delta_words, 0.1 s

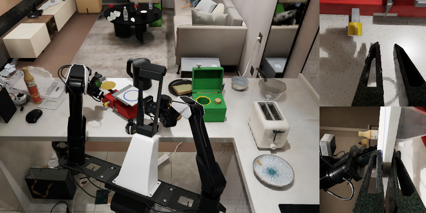R -119 854 1102, -74 0 67, 0 100 1, 6. L -330 856 1141, 39 79 48, 76 1 -65, 12. Camera 1003, -1 63 77, 100 1 0

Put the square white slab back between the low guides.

R left 4 down 1 near 1 tipaway 0 close 6 L left 23 down 33 away 6 tipnear 2 tipleft 1 close 4
